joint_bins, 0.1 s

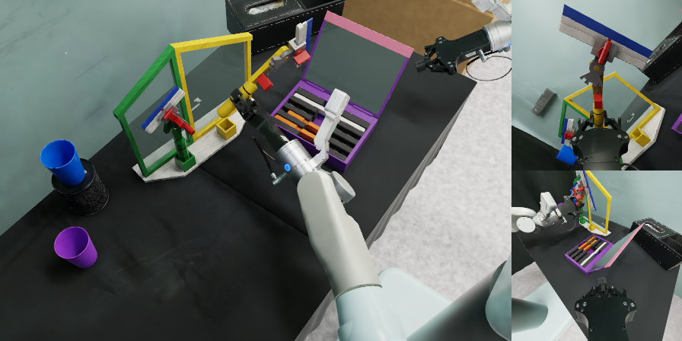R joints -3 109 -48 -107 77 -29 22, 367 -339 148, 63 59 -50, 68 -73 -1, 0. L joints -23 6 47 -74 30 13 30, 589 0 188, 96 -22 17, 0 -63 -77, 22. Camera 213 419 840, 33 -40 -86, -78 -63 0

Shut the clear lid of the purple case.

129 128 128 128 128 128 128 0 129 123 123 132 120 121 127 0
